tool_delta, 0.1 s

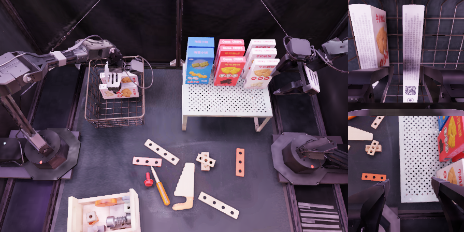R 306 628 423, -62 78 2, 1 -1 100, 56. L -232 883 577, -1 100 0, 8 0 -100, 38. Camera 957, 1 90 44, 100 -1 0

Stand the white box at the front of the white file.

R500498501501503501501 L496503508499499500501
